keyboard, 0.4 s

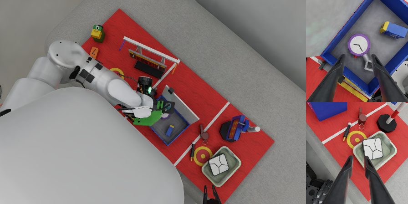R 159 680 -139, 2 63 78, 98 -18 12, 18. L 17 713 82, 50 87 -6, -13 0 -99, 40. Camera 795, 0 99 15, 100 0 0

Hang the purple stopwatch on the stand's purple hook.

L> d6 f11 s1 q1 j1 x1
